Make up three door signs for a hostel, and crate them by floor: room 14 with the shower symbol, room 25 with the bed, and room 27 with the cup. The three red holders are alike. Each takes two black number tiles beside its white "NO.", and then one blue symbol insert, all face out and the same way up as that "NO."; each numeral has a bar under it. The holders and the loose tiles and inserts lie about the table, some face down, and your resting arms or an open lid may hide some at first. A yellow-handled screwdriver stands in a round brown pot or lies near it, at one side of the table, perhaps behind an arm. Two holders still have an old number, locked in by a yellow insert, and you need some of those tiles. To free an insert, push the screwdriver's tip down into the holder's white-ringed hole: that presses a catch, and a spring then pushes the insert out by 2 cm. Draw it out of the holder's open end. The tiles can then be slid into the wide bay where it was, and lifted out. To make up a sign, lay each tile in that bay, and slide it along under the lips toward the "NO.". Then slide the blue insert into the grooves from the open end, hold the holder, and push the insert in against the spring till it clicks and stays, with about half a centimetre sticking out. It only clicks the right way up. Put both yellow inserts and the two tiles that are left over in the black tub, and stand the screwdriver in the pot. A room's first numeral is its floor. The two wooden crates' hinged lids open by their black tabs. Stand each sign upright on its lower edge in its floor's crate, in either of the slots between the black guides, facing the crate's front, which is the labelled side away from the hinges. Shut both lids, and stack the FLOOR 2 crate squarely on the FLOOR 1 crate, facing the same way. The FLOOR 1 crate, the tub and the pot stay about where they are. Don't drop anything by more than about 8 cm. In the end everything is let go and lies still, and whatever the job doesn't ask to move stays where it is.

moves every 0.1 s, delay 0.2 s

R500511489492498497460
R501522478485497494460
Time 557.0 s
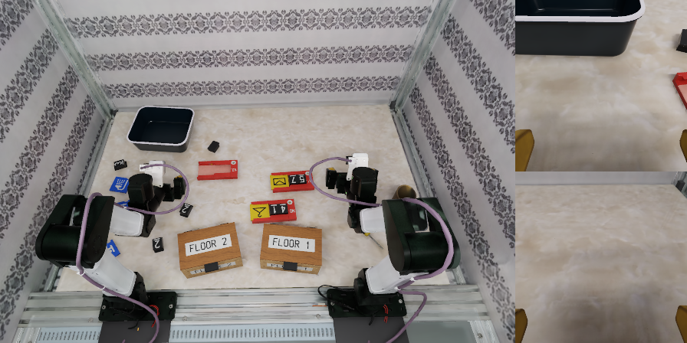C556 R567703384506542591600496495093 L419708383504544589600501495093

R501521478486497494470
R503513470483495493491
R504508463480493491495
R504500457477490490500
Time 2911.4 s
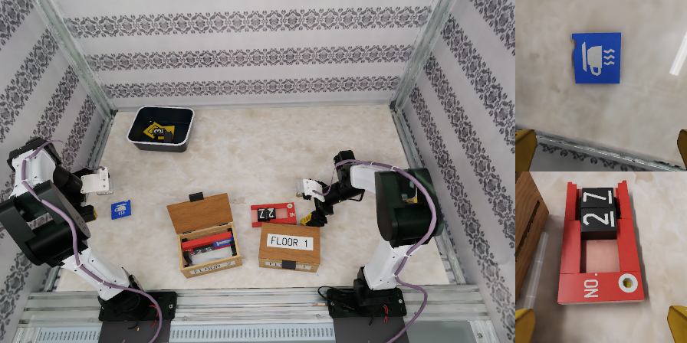C556 R527712354424565495494500600082 L375697354512599509525506403090

L503518514499500494500
L503513513500500494500
L503505511501499495500
L505503509502499496500
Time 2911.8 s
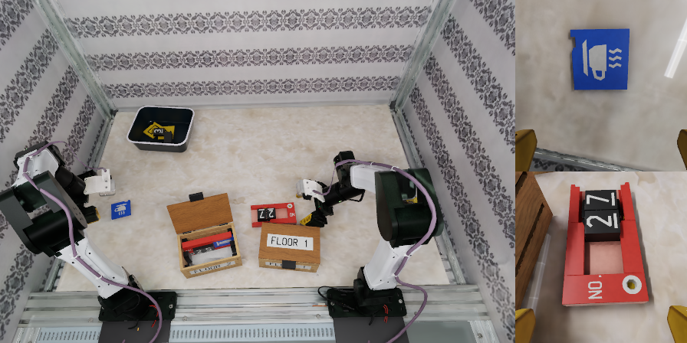C556 R526712353424565494494502600082 L374705356516599504526500403090

L507502506502499496500
L509504505501499496500
L511507503500499496500
L512510501499500495500
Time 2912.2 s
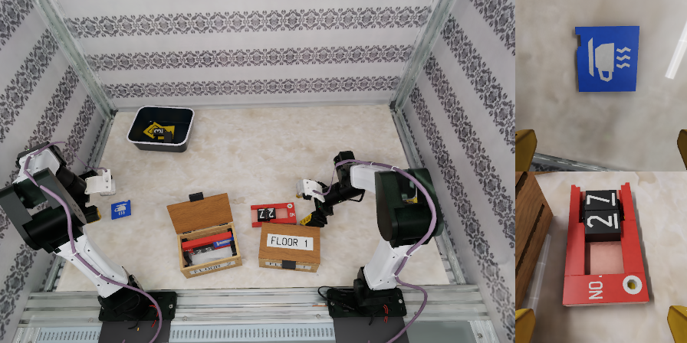C556 R526712353424565494494502600082 L373706357516599505525501403090

L514512498498500494500
L513511497498499494500
L513508498498499494500
L512505499499499495500
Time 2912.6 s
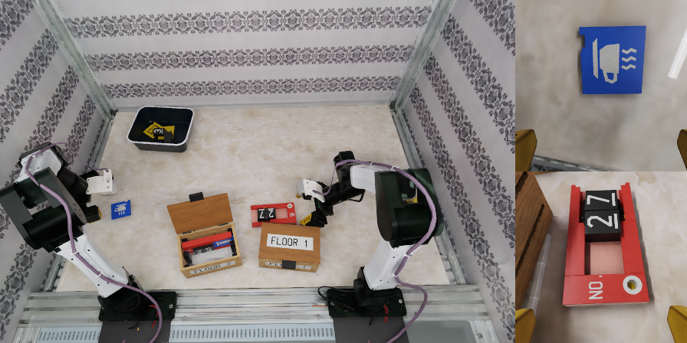C556 R526712353424565494494502600082 L373708357516599506525501403090

L512504499499499495500
L512504499499499495500
L512504498499499495500
L510503498499499495500
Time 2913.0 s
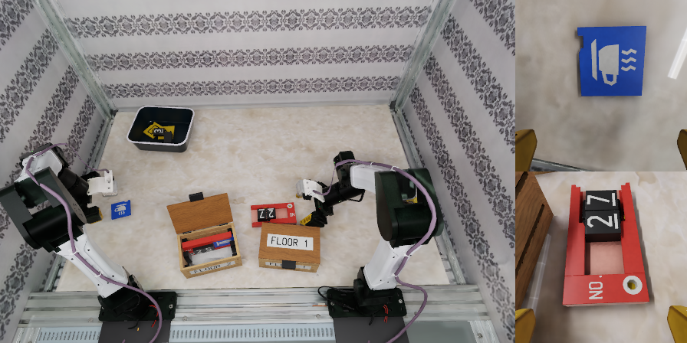C556 R526712353424565494494502600082 L374708358516599506525502403090

L507502498499499496500
L504501499
L503501498
L502500498
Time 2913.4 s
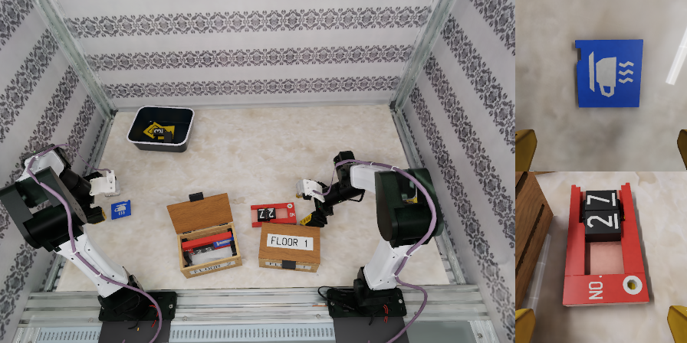C556 R526712353424565494494502600082 L376709358519598506526501403090

L501500497
L501500497
L501500497
L501500498
L501500498
hold
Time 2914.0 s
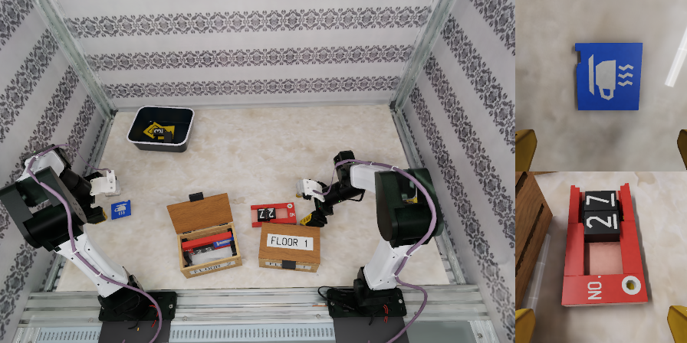C556 R526712353424565494494501600082 L376709358520598506526500404090

hold
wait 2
R495504505502501500500 L499506504501500502500
R489507510503501501500 L498512508503499503500
R485512509503501501500 L500518508503499503500
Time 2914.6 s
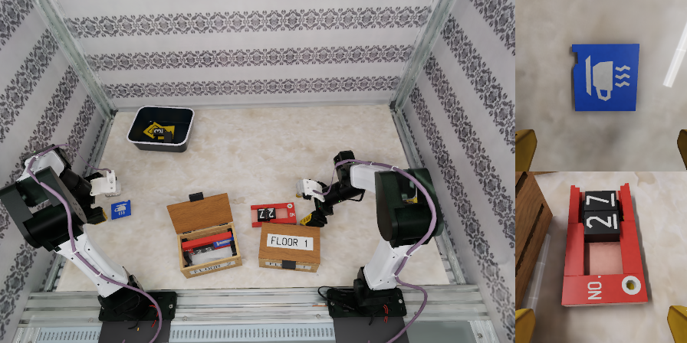C556 R526712353424565494494501600082 L377709357521598505526499404090

R486515507 L499520509503499503500
R488515504 L497517509503499503500
R491514500499502500500 L496514510504499504500
R494513498 L495509510504499504500
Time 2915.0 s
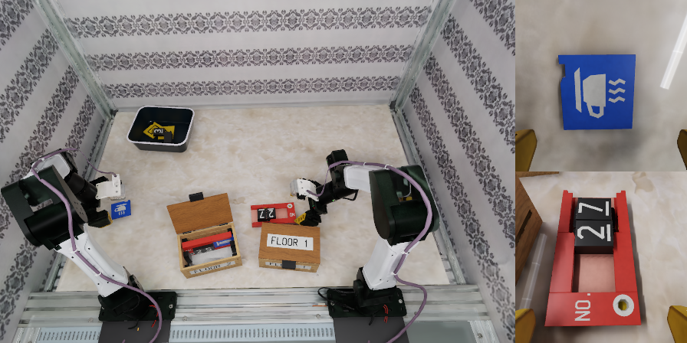C556 R522713355424564495492498600082 L379714356522598503526497404090

R496513497 L495508509503499503500
R497514495497502499500 L495507508503499503500
R497515493497501499500 L496508506502500502500
R496515492497501499500 L498509505
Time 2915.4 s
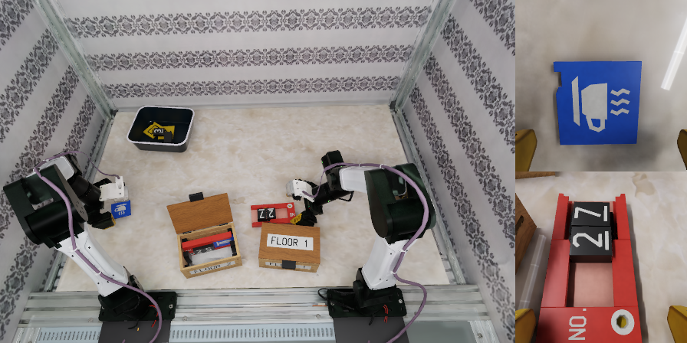C556 R519715355423564495492498600082 L380717357521598503526497404090

R498514493497501499500 L497507505502500502500
R500511495498502499500 L496505506503500503500
R502510497498502499500 L495502507503500503500
R502509496 L495501508503500503500
